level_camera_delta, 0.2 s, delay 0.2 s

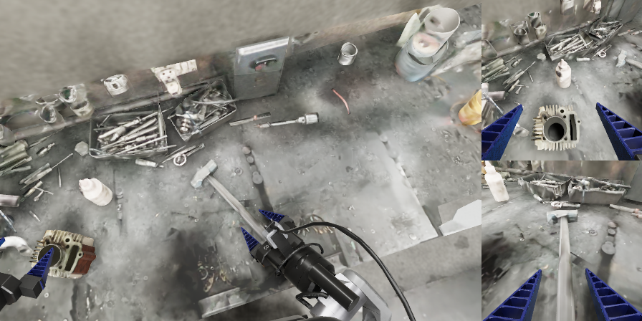R 31 838 144, -64 41 65, 71 -1 70, 64. L -428 665 63, 16 57 81, 98 -1 -19, 103. Camera 885, 0 94 35, 100 0 0

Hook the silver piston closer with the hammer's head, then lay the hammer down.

R509537496498500499495
